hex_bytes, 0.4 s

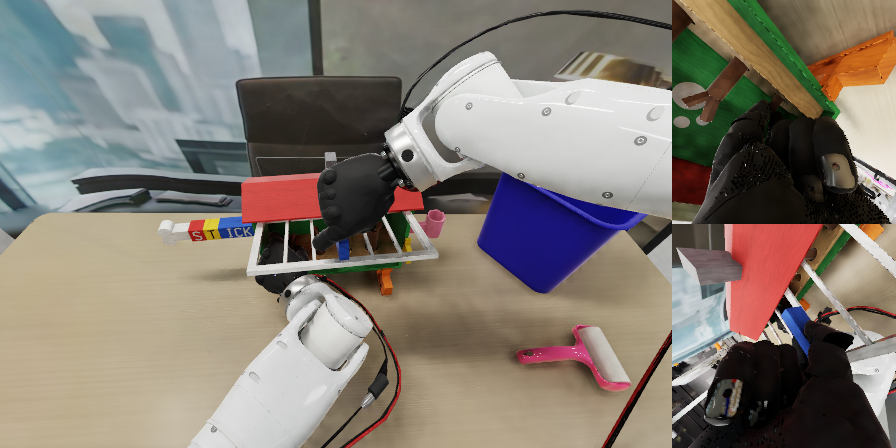R 4 353 313, 0 98 19, 100 -1 5, 10, tips -13 -141 199, -12 -155 192, -21 -125 110, -6 -125 109, 8 -117 98. L -92 501 422, 27 31 91, -96 6 27, 8, tips -5 136 201, 1 148 191, -19 123 108, -9 124 94, 8 116 92. Camera 612, 0 72 69, 100 0 0

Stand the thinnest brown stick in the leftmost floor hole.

800800800800800800FFF80080080080080080080080080080080080080080080083B803810800800800FFF800800800800800800800800800800800800800800800
